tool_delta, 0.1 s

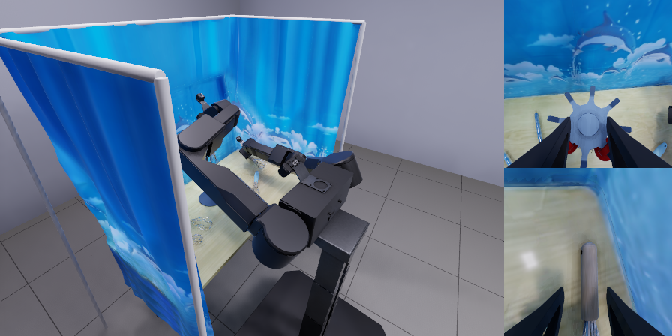R -26 820 1356, -6 77 64, 74 -39 54, 43. L -218 453 991, -59 65 49, 64 0 77, 37. Base. Camera 871, 0 56 83, 100 0 0

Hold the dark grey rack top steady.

R497502505500500500501 L500499501502500498501 B500500500
